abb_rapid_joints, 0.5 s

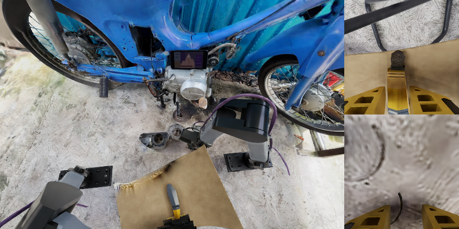R joints 64 125 35 1 9 72, 129 -157 13, 16 -5 -99, -16 -99 2, 26. L joints -119 118 106 -78 -13 55, -158 -2 283, 20 -11 -97, -9 99 -13, 19. Camera -31 29 810, 41 -9 -91, -10 -99 5
T_ROB_R: MoveAbsJ [63.6,124.9,35.4,1.0,9.1,72.5], vmax, fine, tool0;
T_ROB_R: g_MoveTo 26.0;
T_ROB_L: MoveAbsJ [-118.7,117.8,105.6,-78.2,-13.0,54.9], vmax, fine, tool0;
T_ROB_L: g_MoveTo 19.1;

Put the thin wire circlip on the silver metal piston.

T_ROB_R: MoveAbsJ [63.6,125.6,36.7,0.7,9.2,73.4], vmax, fine, tool0;
T_ROB_R: g_MoveTo 15.8;
T_ROB_L: MoveAbsJ [-118.4,118.4,105.6,-77.6,-12.3,54.0], vmax, fine, tool0;
T_ROB_L: g_MoveTo 0.0;
